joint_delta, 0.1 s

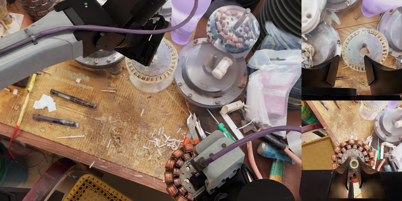R joints 57 79 67 -25 0 -1, 218 -68 215, 44 67 -60, 84 -53 2, 15. L joints -33 125 112 -47 -13 -18, 450 144 117, 53 -8 -84, -18 -98 -2, 62. Camera 153 -3 748, 28 11 -95, 35 -94 0

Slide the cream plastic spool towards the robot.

R499500501521499500485 L508523483535508505501
